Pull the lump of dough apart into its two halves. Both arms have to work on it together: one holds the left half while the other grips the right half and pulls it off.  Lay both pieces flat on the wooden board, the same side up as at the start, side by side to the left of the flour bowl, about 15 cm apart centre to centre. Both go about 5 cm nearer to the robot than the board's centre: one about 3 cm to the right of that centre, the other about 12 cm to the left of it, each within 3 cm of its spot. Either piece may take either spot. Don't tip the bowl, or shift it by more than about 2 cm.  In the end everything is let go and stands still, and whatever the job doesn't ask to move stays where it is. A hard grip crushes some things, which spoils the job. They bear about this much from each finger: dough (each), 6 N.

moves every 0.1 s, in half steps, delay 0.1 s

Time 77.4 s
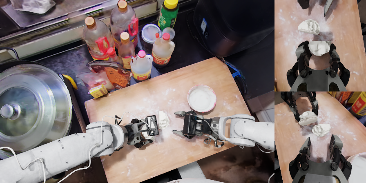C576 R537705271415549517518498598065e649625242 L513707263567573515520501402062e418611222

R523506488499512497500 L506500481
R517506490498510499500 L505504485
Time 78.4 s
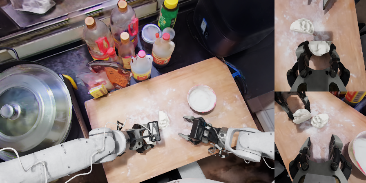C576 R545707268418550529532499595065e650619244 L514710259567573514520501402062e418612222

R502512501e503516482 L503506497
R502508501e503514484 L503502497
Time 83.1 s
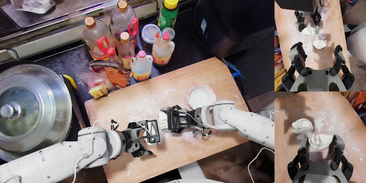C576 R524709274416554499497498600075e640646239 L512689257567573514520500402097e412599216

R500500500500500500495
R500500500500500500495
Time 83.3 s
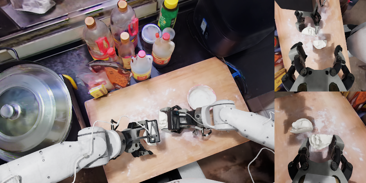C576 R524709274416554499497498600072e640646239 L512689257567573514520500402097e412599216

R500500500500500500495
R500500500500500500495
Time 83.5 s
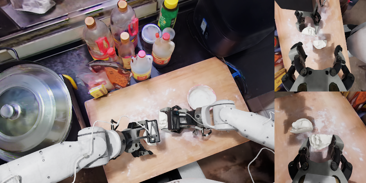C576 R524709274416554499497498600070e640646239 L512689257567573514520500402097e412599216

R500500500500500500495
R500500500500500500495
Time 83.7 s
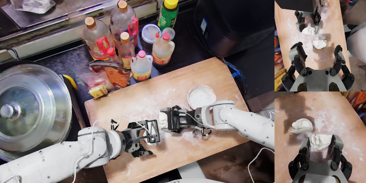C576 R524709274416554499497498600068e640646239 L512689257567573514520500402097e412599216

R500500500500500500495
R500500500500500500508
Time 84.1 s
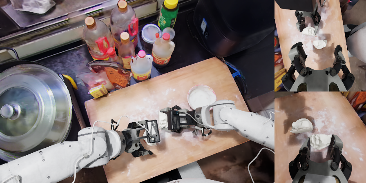C576 R524709274416554499497498600066e640646239 L512689257567573514520500402097e412599216

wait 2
R503492499500504500500
R505486498500508500500
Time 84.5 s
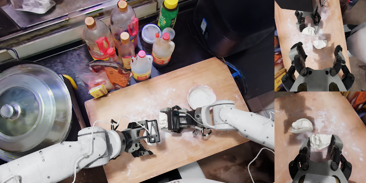C576 R524709274416554499498498600066e640646239 L512689257567573514520500402097e412599216

R518482493500510500500
R531482489500514500500
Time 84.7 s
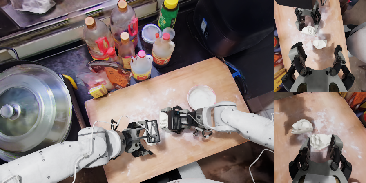C576 R525708274416554502502498600066e642644238 L512689257567573514520500402097e412599216

R544488484498518499500
R550494480498518499500
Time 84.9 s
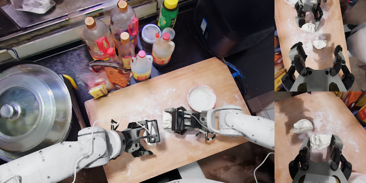C576 R529706274416554508508498600066e645638238 L512689257567573514520500402097e412599216

R553502477498518499500
R549504478498516499500
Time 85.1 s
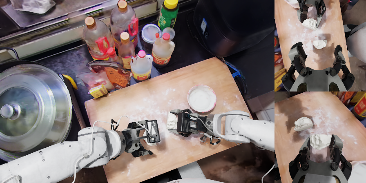C576 R534705273417553514516498599066e648631238 L512689257567573514520500402097e412599216

R532506481497510497500
R526506485
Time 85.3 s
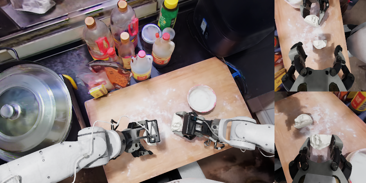C576 R538705271418554519521498598066e650625240 L512689257567573514520500402097e412599216

R524504491500502500500
R524508491e502476512
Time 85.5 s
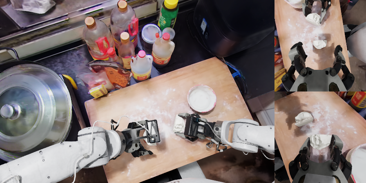C576 R540705270418554520522498597066e650621242 L512689257567573514520500402097e412599216

R517506492500502500500e501484507
R512508497
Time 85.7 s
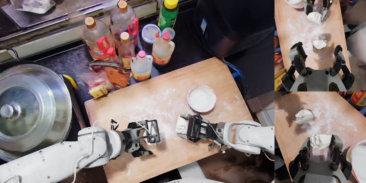C576 R543706269418554520523498597066e650619243 L512689257567573514520500402097e412599216

R508510497
R508510497
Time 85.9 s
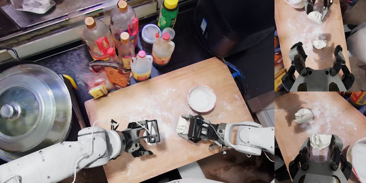C576 R544707269418554521523498597066e650619243 L512689257567573514520500402097e412599216

R508508497
R505506498
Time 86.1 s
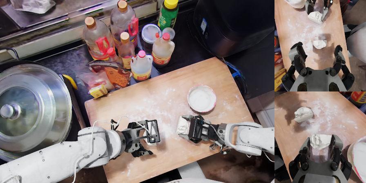C576 R544708269418554521524498597066e650619243 L512689257567573514520500402097e412599216

R503508499
R500508500
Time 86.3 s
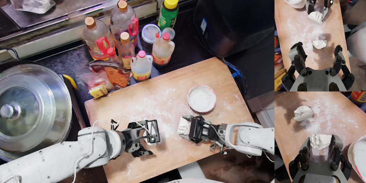C576 R545708268418554521523498597066e650619242 L512689257567573514520500402097e412599216

R499506502
hold
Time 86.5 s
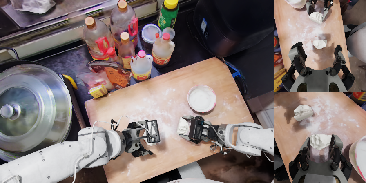C576 R545709268418554521523498597066e651620241 L512689257567573514520500402097e412599216

hold
hold
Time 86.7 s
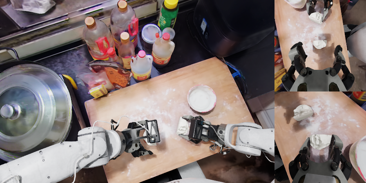C576 R545709268418554521524498597066e651621241 L512689257567573514520500402097e412599216

hold
R502500501500500500518
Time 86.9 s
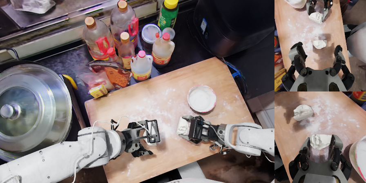C576 R545709268418554521523498597066e651621241 L512689257567573514520500402097e412599216

R502500501500500500518
R500500500500500500512
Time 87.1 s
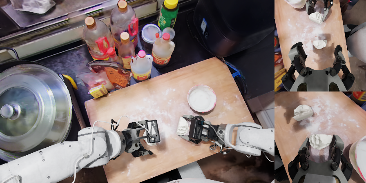C576 R545709268418554521523498597077e651621241 L512689257567573514520500402097e412599216

hold
hold
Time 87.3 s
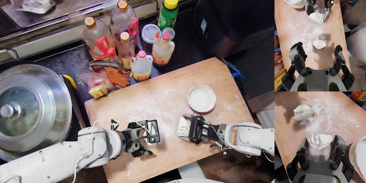C576 R545709268418554521523498597084e651621241 L512689257567573514520500402097e412599216

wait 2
R500480500
R500458500501500503500
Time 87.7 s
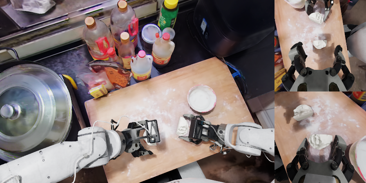C576 R545709269419554521524498597084e650619243 L512689257567573514520500402097e412599216

R498434495501496507513
R499424487501496509513
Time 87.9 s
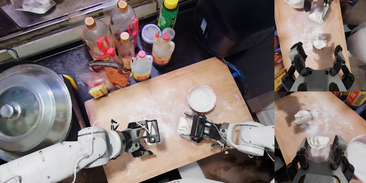C576 R545703270417551523526498597086e647610252 L512689257567573514520500402097e412599216

R502428481501492507512
R503430493501498507505
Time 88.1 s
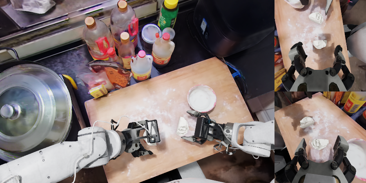C576 R544695269415548522524499597096e640598264 L512689257567573514520500402097e412599216

R502460501
R500486500
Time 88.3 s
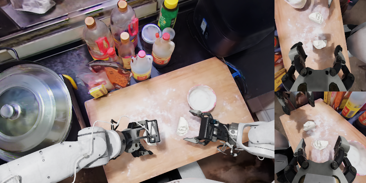C576 R545689268414546522524499597100e637592267 L512689257567573514520500402097e412599216

hold
hold
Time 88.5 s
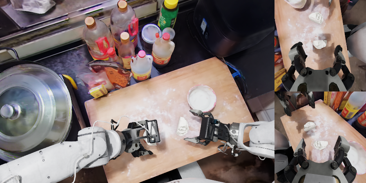C576 R545688268414546522524498597100e637590267 L512689257567573514520500402097e412599216

hold
hold
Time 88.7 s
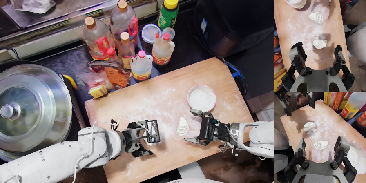C576 R545688268414546522524498597100e636590267 L512689257567573514520500402097e412599216

hold
hold
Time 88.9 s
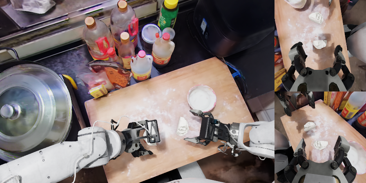C576 R545688268414546522524499597100e636590267 L512689257567573514520500402097e412599216

hold
hold
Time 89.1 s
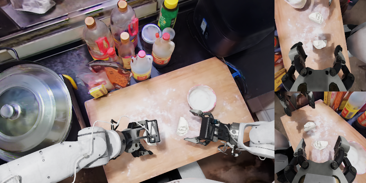C576 R545688268414546522524499597100e636590267 L512689257567573514520500402097e412599216

hold
hold
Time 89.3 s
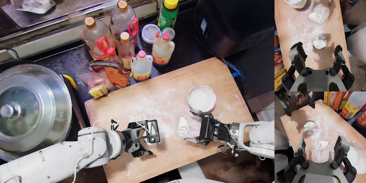C576 R545688268414546522524499597100e636590267 L512689257567573514520500402097e412599216

hold
hold
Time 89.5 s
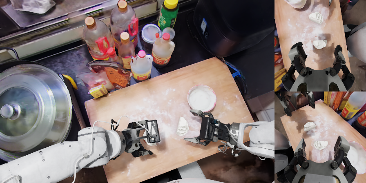C576 R545688268414546522524499597100e636590267 L512689257567573514520500402097e412599216

hold
hold
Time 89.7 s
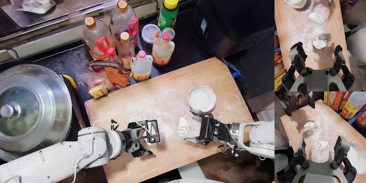C576 R545688268414546522524499597100e636590267 L512689257567573514520500402097e412599216

done
